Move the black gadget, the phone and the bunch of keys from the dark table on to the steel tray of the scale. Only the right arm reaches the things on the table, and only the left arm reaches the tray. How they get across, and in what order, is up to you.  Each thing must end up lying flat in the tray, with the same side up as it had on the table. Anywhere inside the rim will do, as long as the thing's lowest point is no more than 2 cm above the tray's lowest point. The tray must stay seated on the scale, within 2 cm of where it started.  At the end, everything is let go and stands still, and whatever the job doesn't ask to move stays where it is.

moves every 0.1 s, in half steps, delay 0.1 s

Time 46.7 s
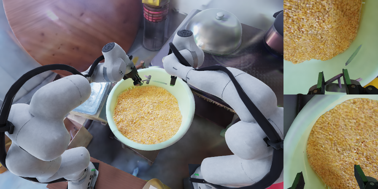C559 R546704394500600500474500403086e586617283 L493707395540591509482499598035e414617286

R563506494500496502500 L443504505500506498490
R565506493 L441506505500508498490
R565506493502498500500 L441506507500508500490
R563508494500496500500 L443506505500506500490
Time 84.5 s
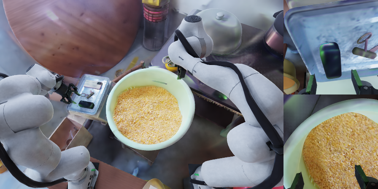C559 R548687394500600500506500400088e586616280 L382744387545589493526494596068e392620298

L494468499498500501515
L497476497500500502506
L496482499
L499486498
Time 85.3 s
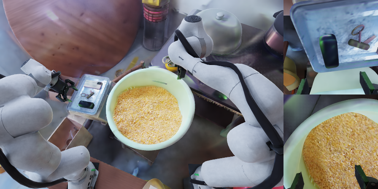C559 R548687394500600500506500400088e586616280 L381735387544589494526494597087e393618294

L499492498
hold
hold
hold
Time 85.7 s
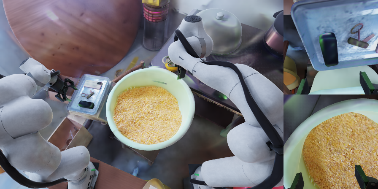C559 R548687394500600500506500400088e586616280 L380734387544589493526494597087e394618294

hold
hold
hold
hold
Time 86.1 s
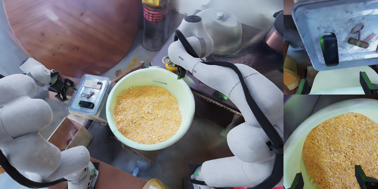C559 R548687394500600500506500400088e586616280 L380734387544590493526495596087e394618294

hold
hold
hold
hold
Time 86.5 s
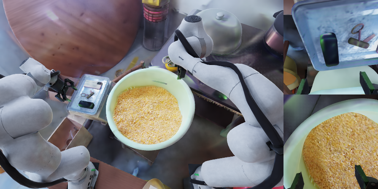C559 R548687394500600500506500400088e586616280 L380734387544590493526495596087e394618294

hold
hold
hold
hold
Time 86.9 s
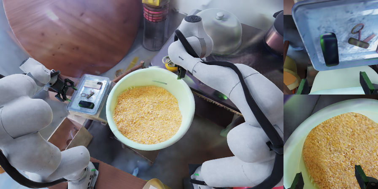C559 R548687394500600500506500400088e586616280 L380734387544590493526495596087e394618294

done
